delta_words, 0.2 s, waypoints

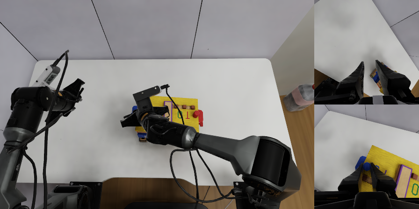R -85 681 271, -31 78 54, 92 11 37, 21. L -303 615 280, 0 93 37, 62 -29 73, 33. Camera 854, -3 92 40, 100 4 0

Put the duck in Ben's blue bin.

R left 3 down 4 away 1 tipright 2 close 21 L right 0 close 2
